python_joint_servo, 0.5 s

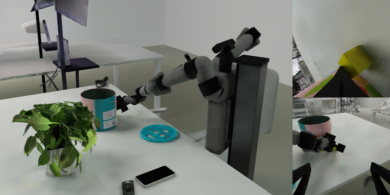R joints -21 126 -45 -145 80 -39 -18, 402 -224 254, 78 61 -15, 62 -79 -1, 89. L joints -60 -11 -73 -30 -4 41 -11, 676 53 40, 75 19 -63, -64 -1 -77, 0. Camera -660 1527 845, 55 -76 -34, -81 -59 0
right.servo_j([-0.375, 2.199, -0.786, -2.531, 1.389, -0.687, -0.316])
right.gripper.move(0.089)
left.servo_j([-1.047, -0.188, -1.276, -0.525, -0.068, 0.721, -0.193])
left.gripper.move(0.000)

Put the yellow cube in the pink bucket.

left.servo_j([-1.046, -0.126, -1.349, -0.654, 0.042, 0.815, -0.130])
